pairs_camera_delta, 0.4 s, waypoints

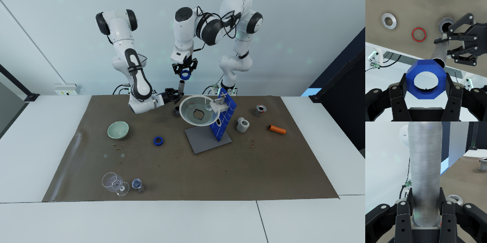R -12 -198 1000, 83 -37 41, 54 72 -44, 37. L 15 -282 880, 3 39 92, -96 27 -8, 60. Camera 878, 2 -59 -81

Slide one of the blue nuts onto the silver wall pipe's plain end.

R: position x=+20 y=-12 z=-1 rotation rx=+4.2 ry=+8.1 rz=-3.9 grip=-37 | L: position x=-11 y=+15 z=+14 rotation rx=+0.0 ry=+0.3 rz=-0.5 grip=-41
